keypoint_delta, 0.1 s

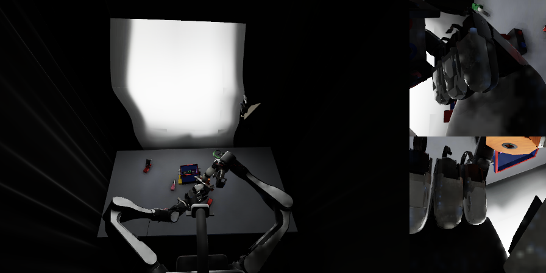R 38 969 455, -82 53 -23, -35 -77 -53, 55, tips 28 116 76, 32 36 83, 25 75 10, 40 75 -2, 55 74 -17. L 21 996 431, 24 -64 73, 42 75 51, 39, tips 34 -106 71, 34 -40 73, 16 -73 11, 30 -72 -4, 44 -72 -18. Camera 1192, 2 79 62, 100 -3 0

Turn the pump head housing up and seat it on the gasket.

R500500500503506504497494496t500500500i500500500 L501499500483468479516527519t500500500r500500500
